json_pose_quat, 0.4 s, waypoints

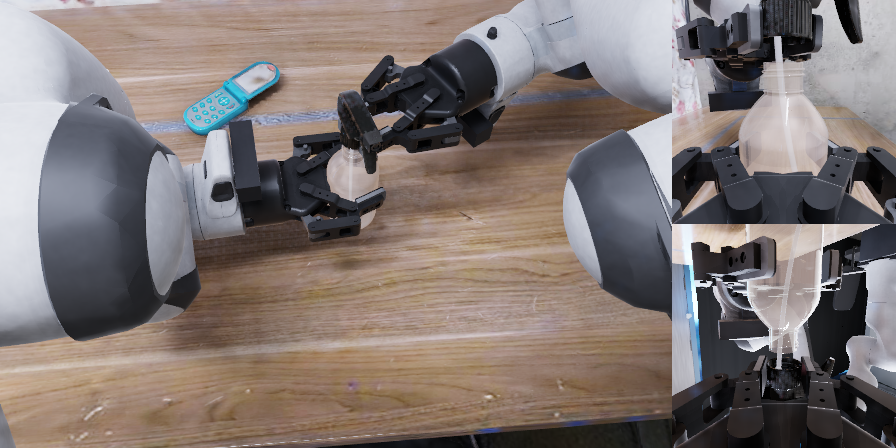R 567 -8 207, -48 88 0, -88 -48 0, 30. L 564 -21 121, 7 -100 0, -100 -7 0, 45. Camera 88 68 789, 53 -5 -85, -10 -100 0
{"right": {"position": [0.567, -0.008, 0.207], "rotation": [0.359, -0.609, 0.359, 0.609], "gripper": 0.030}, "left": {"position": [0.564, -0.021, 0.121], "rotation": [0.482, 0.519, -0.482, 0.516], "gripper": 0.045}}

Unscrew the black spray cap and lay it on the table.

{"right": {"position": [0.566, -0.008, 0.214], "rotation": [0.360, -0.607, 0.358, 0.611], "gripper": 0.000}, "left": {"rotation": [0.483, 0.518, -0.482, 0.516], "gripper": 0.005}}
